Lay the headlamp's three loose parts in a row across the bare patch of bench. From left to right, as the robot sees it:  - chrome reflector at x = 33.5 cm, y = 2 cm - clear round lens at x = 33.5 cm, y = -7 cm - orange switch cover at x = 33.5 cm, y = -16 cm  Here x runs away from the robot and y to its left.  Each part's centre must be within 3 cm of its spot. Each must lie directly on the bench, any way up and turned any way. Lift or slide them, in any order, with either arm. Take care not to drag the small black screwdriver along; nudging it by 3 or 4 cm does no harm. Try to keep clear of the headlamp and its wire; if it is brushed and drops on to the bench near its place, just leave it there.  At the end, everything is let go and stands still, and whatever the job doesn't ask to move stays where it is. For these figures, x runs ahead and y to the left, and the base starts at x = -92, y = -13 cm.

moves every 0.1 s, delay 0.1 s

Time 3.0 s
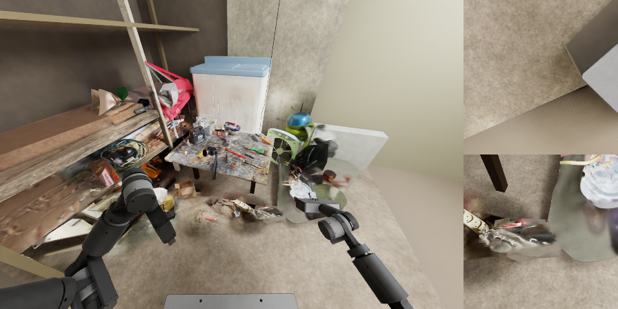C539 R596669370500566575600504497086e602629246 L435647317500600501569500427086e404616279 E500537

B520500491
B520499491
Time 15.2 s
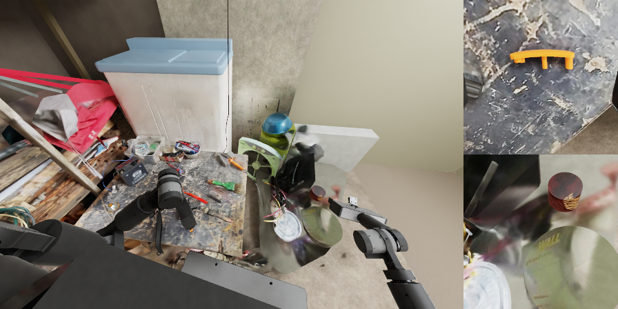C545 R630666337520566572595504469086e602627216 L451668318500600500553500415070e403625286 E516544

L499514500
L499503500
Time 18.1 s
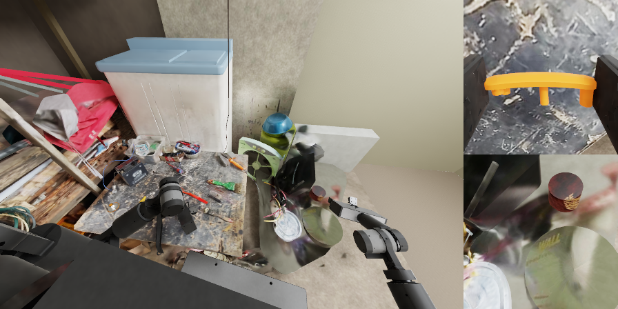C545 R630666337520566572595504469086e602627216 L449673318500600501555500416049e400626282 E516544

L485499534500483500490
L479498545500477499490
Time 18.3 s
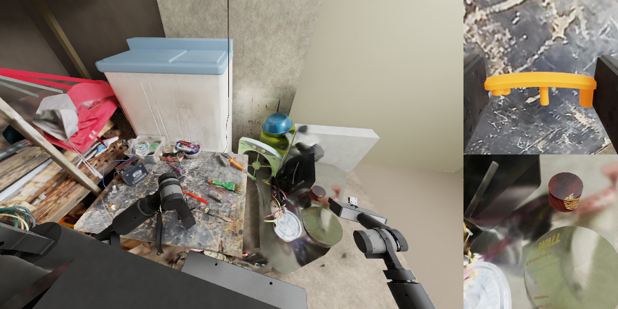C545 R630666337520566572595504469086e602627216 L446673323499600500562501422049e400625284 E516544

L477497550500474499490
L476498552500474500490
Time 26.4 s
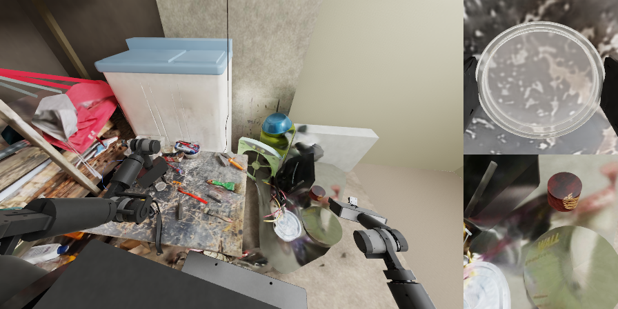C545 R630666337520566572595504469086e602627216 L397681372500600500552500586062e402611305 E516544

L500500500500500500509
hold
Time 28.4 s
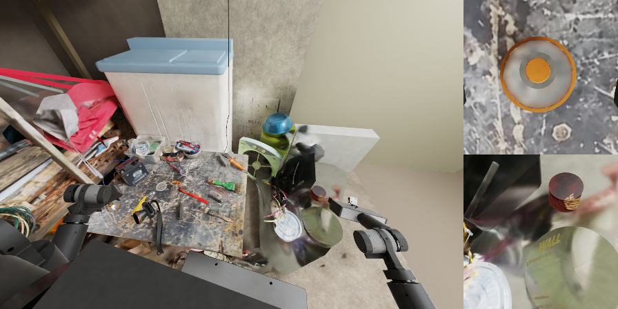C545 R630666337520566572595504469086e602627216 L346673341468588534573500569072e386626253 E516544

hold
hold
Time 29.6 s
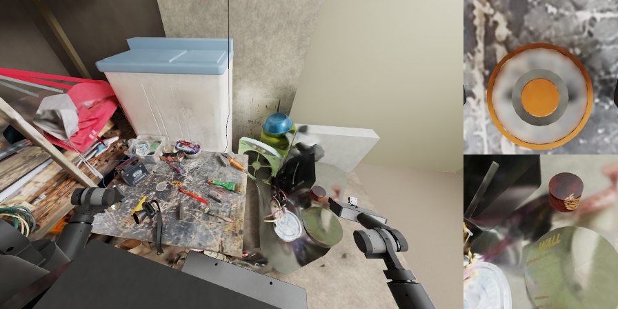C545 R630666337520566572595504469086e602627216 L344681343468588535573500569072e387627253 E516544

L500500500500500500461
L500500500500500500484
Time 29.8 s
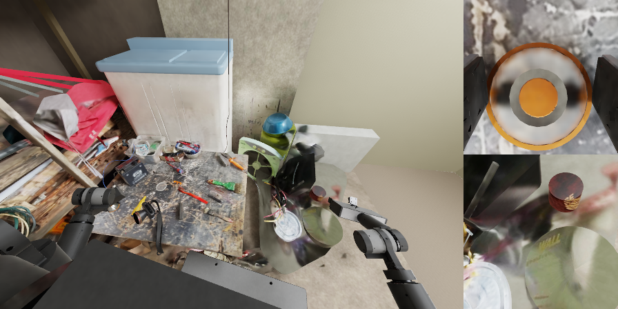C545 R630666337520566572595504469086e602627216 L344681343468588535573500569048e388627253 E516544

L500500500500500500489
L500500500500500500489
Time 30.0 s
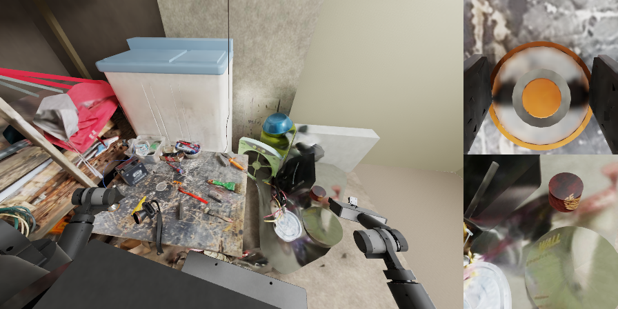C545 R630666337520566572595504469086e602627216 L344681343468588535573500569046e388627253 E516544

L500500500500500500489
L503492497
L506484494
L506482493
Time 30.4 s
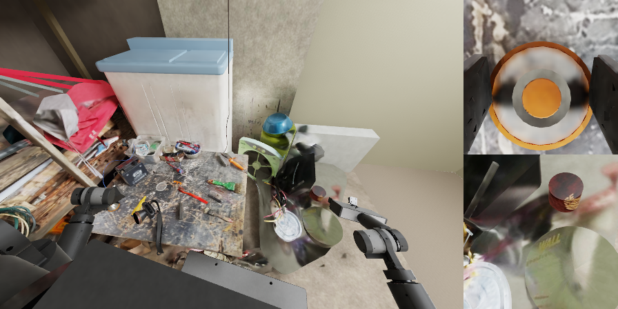C545 R630666337520566572595504469086e602627216 L345679343468588535573499569046e388627253 E516544

L506482493
L503490496
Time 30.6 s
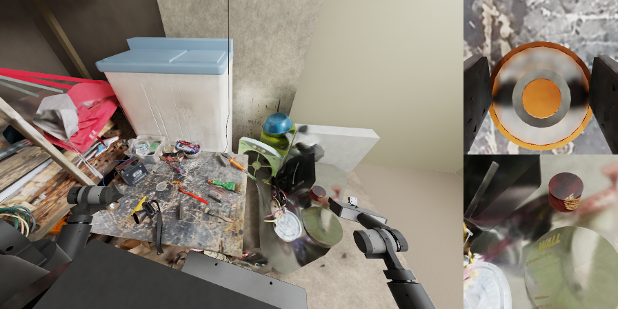C545 R630666337520566572595504469086e602627216 L346675342468588535573499569046e389627253 E516544

L501498499e506501501
Le506501502
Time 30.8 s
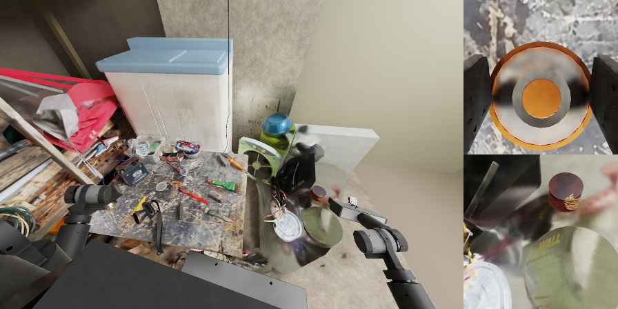C545 R630666337520566572595504469086e602627216 L347673341468588535573499569046e389627253 E516544

hold
hold
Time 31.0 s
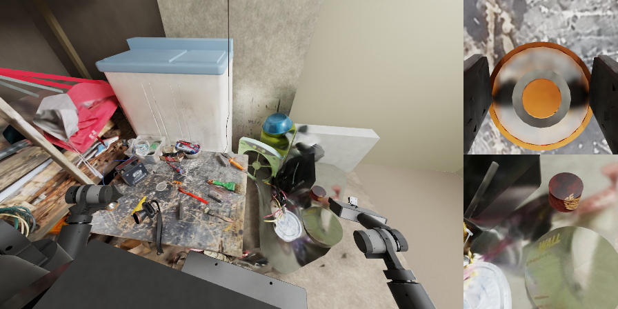C545 R630666337520566572595504469086e602627216 L347673341468588535573499568046e390627253 E516544

hold
L512499503
L524498507
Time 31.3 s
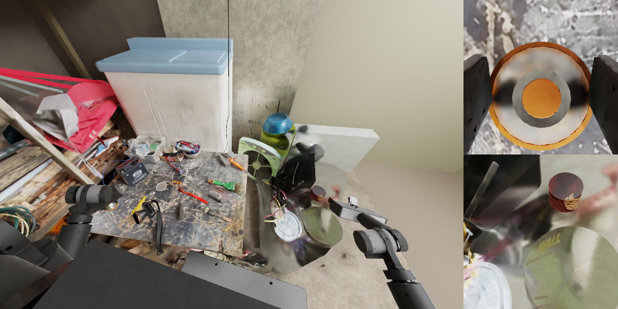C545 R630666337520566572595504469086e602627216 L348673341468588535573500569046e391628253 E516544

L537497521
L545496533
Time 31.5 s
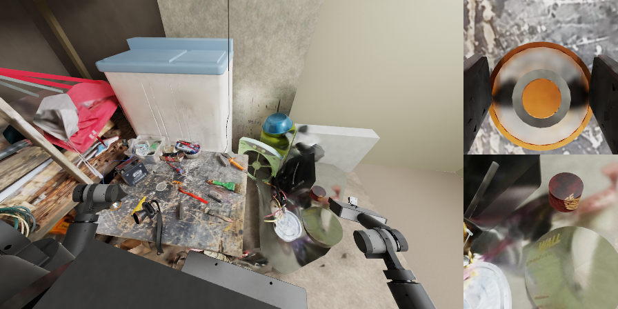C545 R630666337520566572595504469086e602627216 L353673343468588535573500569046e394628256 E516544

L541496546e527499544
L533496554e521494550
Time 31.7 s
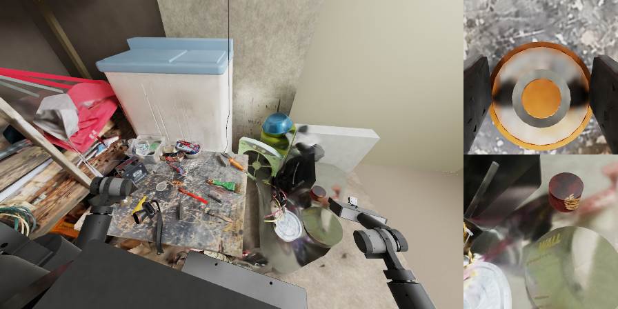C545 R630666337520566572595504469086e602627216 L363672351468588535573500569046e399628263 E516544

L523505545
L515515531
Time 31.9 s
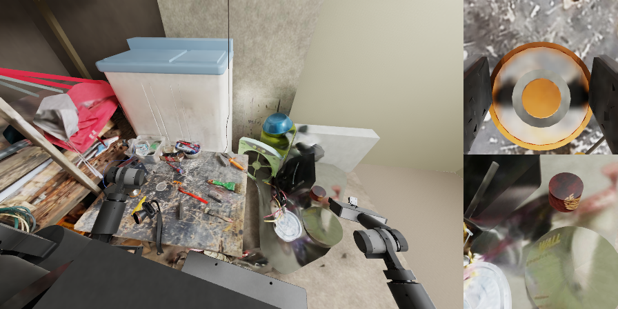C545 R630666337520566572595504469086e602627216 L370673362468588535573499569046e403627272 E516544

L507517514
L502514505
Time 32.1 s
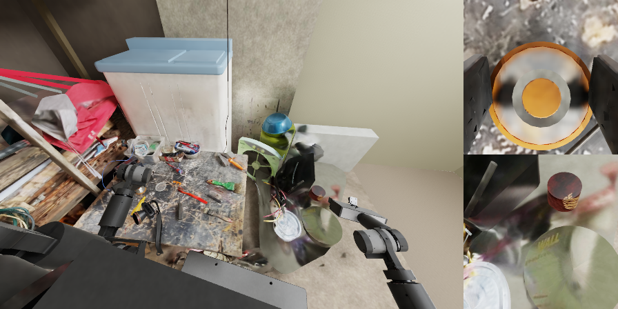C545 R630666337520566572595504469086e602627216 L372677366468589534572500569046e404627275 E516544

L500510501
L500507500
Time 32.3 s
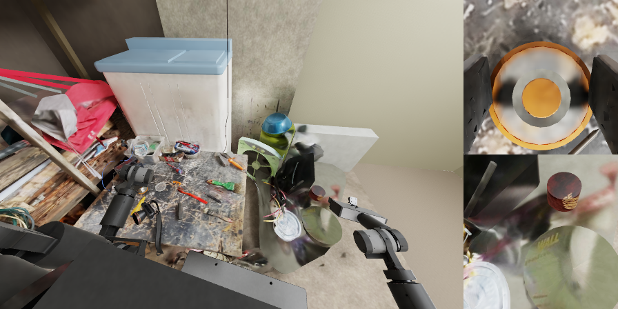C545 R630666337520566572595504469086e602627216 L372679368468588535573499569046e404627276 E516544

L500504500500500500527
L500502499500500500527
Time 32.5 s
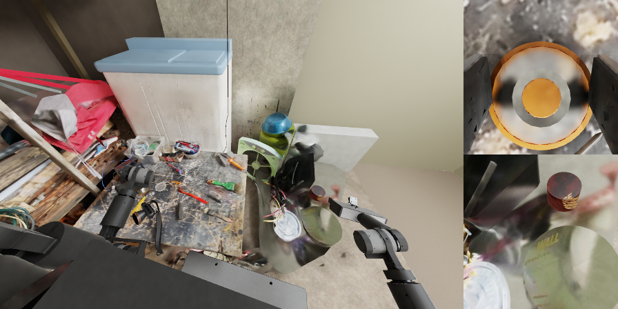C545 R630666337520566572595504469086e602627216 L372680368468588535573499569053e404627275 E516544

L500500500500500500511
hold
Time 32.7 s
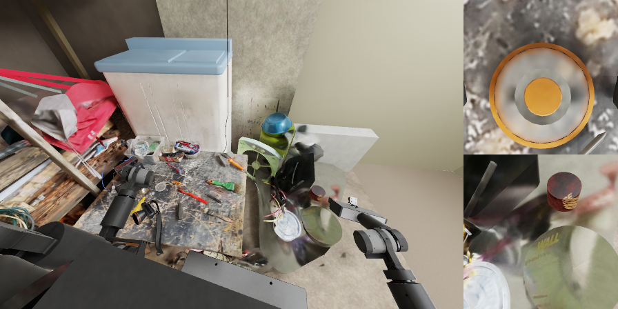C545 R630666337520566572595504469086e602627216 L372681368468588535573499569072e404627275 E516544

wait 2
L504490496
L508480492
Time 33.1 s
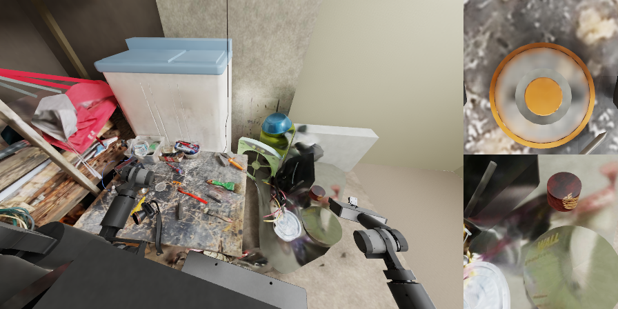C545 R630666337520566572595504469086e602627216 L372680367468588535572499569072e404627275 E516544

L518467490498506499500
L527458489496511498500
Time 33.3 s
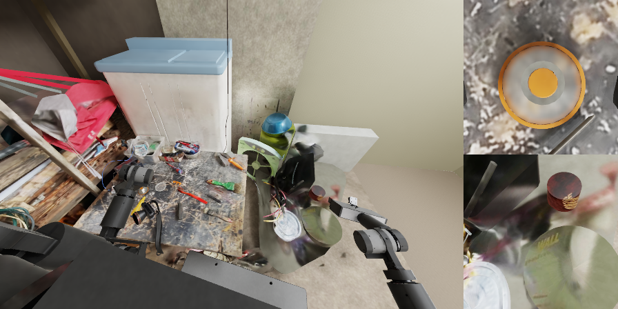C545 R630666337520566572595504469086e602627216 L374674366468588535574500568072e405627275 E516544

L537456492495514496500
L542457495494518496500
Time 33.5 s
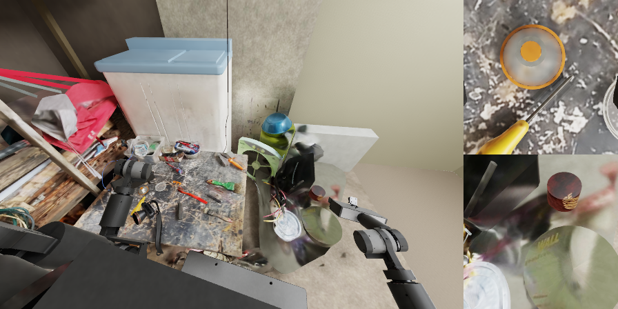C545 R630666337520566572595504469086e602627216 L381665363473590534580501560072e407626277 E516544

L543459498494519496500
L543461499494518496500
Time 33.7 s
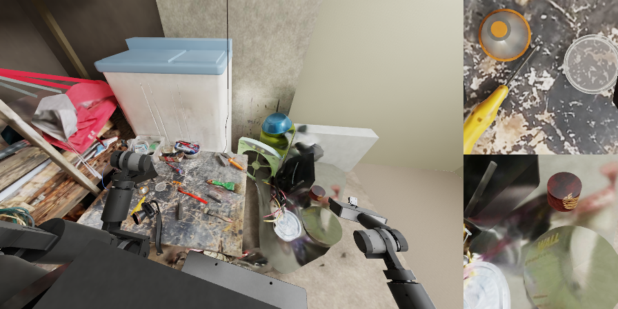C545 R630666337520566572595504469086e602627216 L390656362481592533587501549072e408625282 E516544

L534470500496513497500
L524479501497509498500
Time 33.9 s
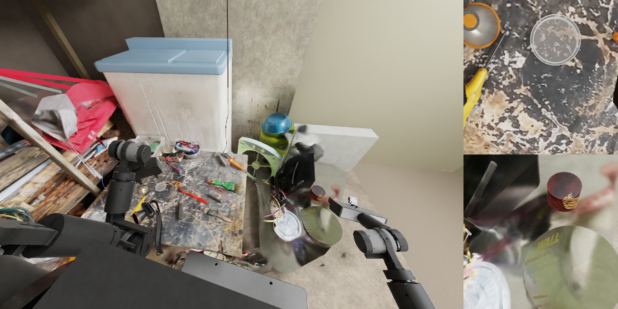C545 R630666337520566572595504469086e602627216 L399649362487594531593501538072e410622288 E516544

L512490500498505499500
L503496501
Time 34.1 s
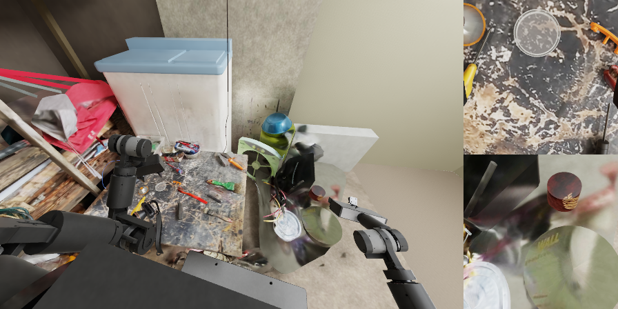C545 R630666337520566572595504469086e602627216 L403645362490595530595500533072e411620292 E516544

hold
hold
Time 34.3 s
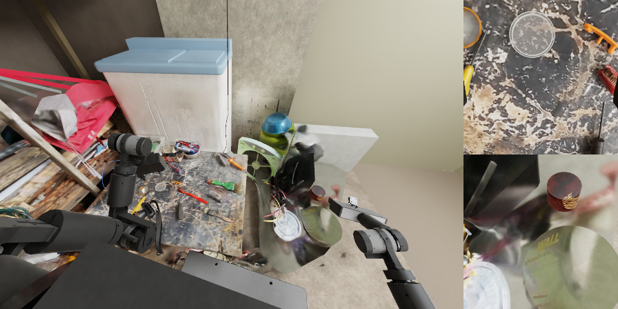C545 R630666337520566572595504469086e602627216 L403645362490595530595500532072e412620292 E516544

hold
hold
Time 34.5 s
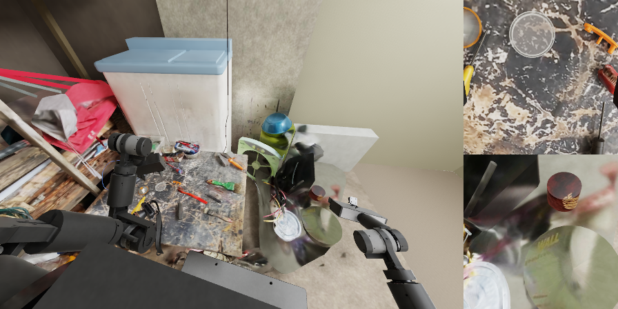C545 R630666337520566572595504469086e602627216 L403645362490595530595500532072e412620292 E516544

hold
hold
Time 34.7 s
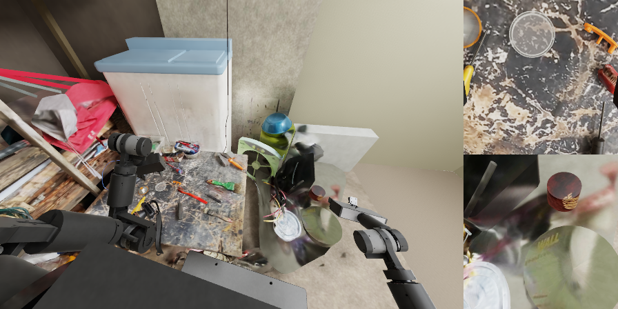C545 R630666337520566572595504469086e602627216 L403645362490595530595500532072e412620292 E516544

hold
hold
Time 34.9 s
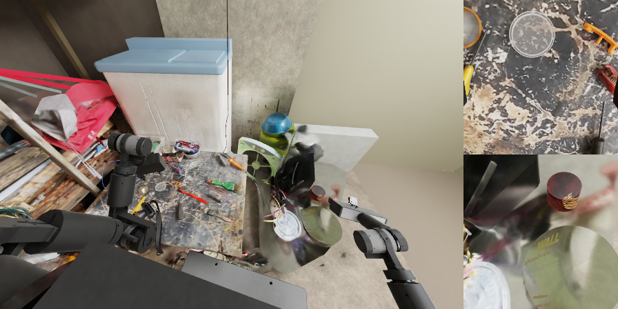C545 R630666337520566572595504469086e602627216 L403645362490595530595500532072e412620292 E516544

hold
hold
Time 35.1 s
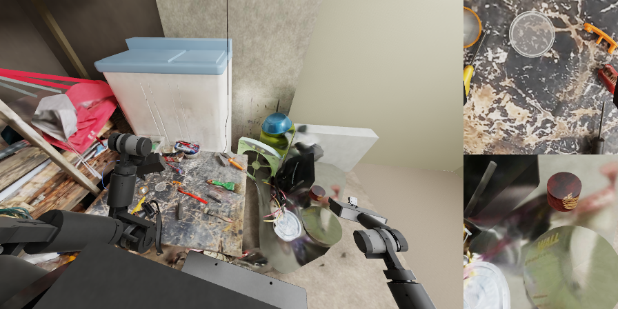C545 R630666337520566572595504469086e602627216 L403645362490595530595500532072e412620292 E516544

hold
hold
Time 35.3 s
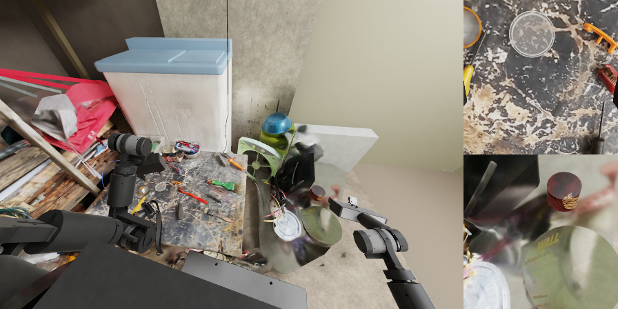C545 R630666337520566572595504469086e602627216 L403645362490595530595500532072e412620292 E516544

done
